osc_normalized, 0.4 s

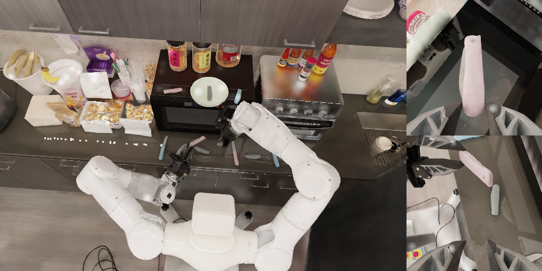R 442 -12 260, 6 36 -93, 97 -25 -4, 19. L 442 125 179, 93 -37 8, -15 -56 -81, 20. Camera -84 34 1216, 50 3 -87, 10 -100 2

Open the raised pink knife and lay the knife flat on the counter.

[0.012, 0.153, 0.101, -0.090, 0.023, 0.197, 0.51, -0.004, -0.144, 0.111, 0.390, -0.132, -0.197, 1.00]
